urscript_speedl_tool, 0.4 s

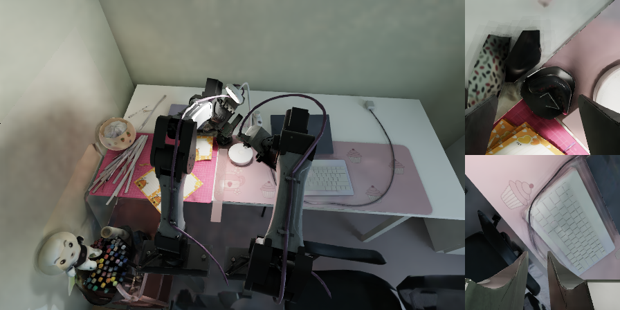R 146 648 391, -14 88 45, 55 -30 77, 19. L -28 787 661, 39 81 44, 69 6 -72, 81. Camera 856, 1 83 56, 100 -1 0

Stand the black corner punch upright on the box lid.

speedl(in_tool([0.000, 0.000, 0.000, 0.00, 0.00, 0.00]), a=5) # right
rq_move(196) # right
speedl(in_tool([-0.027, 0.004, 0.030, -0.05, -0.08, -0.02]), a=5) # left
rq_move(14) # left
